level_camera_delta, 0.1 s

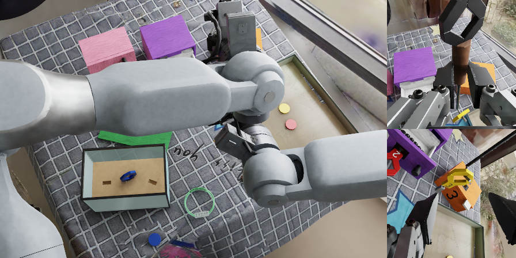R 92 804 460, -14 45 88, 55 -71 44, 58. L 64 678 545, -8 54 84, 99 -5 12, 17. Camera 987, 0 92 40, 100 0 0

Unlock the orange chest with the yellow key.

R499500500500500500501 L502502498500500499483
